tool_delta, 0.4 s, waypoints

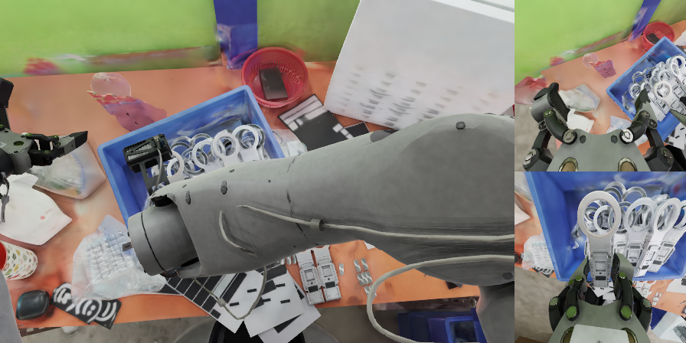R -136 668 161, -18 90 39, 91 1 41, 40. L -342 559 261, 20 60 78, 96 3 -27, 121. Camera 851, 0 95 30, 100 0 0

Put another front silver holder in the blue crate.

R486488543501500498480
